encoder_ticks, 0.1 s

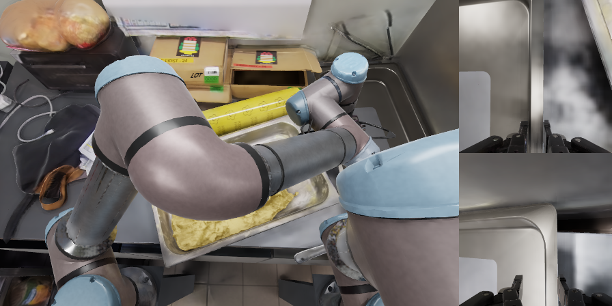R joints 14 -106 147 -139 -68 193, 299 -535 100, 39 -2 -92, -92 -6 -39, 44. L joints 33 -48 78 -130 -97 -61, 500 -305 58, 0 -21 -98, -7 97 -21, 20. Camera 81 2 769, 43 4 -90, 4 -100 -3
2203,843,3724,467,1275,4239,44,2418,1504,2934,566,946,1351,20

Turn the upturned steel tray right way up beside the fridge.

2199,833,3721,482,1274,4236,44,2416,1505,2937,563,953,1350,0
